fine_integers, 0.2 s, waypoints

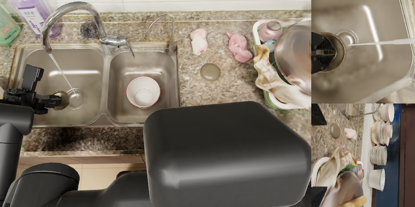R 231 -346 203, 95 14 -29, 16 -99 3, 108. L 365 431 11, 43 -14 -89, -33 -95 -1, 10. Camera 57 59 828, 33 -1 -94, -2 -100 0
23133,-34631,20335,-24596,-2200,-18226,10800,36503,43128,1118,29475,-4972,7031,963

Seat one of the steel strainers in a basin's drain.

23134,-34623,20326,-24596,-2214,-18214,10800,36784,44217,-3132,30230,-1766,7265,0
